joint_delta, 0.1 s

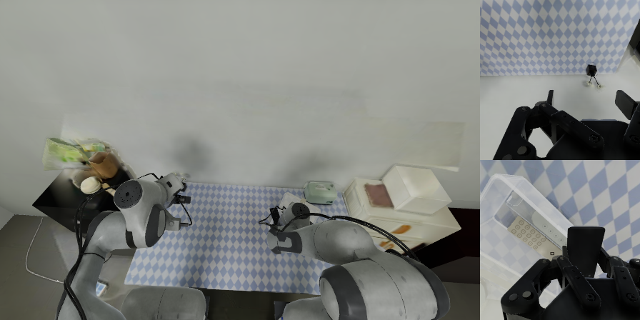R joints 9 -11 1 -168 1 170 -6, 381 -185 99, 20 5 -98, -23 97 0, 46. L joints 2 -63 8 -160 3 126 6, 350 300 396, 48 -1 -88, 2 100 0, 88. Camera -57 26 1104, 68 2 -74, 5 -100 2

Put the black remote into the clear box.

R500491499495500494499460
